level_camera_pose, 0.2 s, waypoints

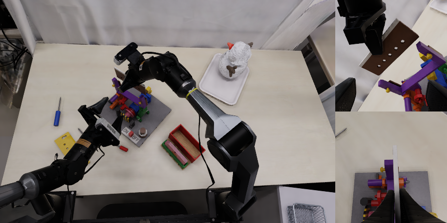R -70 625 412, -48 81 34, 60 2 80, 5. L -110 620 278, 37 23 90, 54 73 -41, 74. Camera 859, 10 91 41, 99 -11 0
R483656353452581534560502580005 L472655319537523590554573459074

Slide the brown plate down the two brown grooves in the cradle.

R481660355454582535561500579000 L474654318538525589560567456075
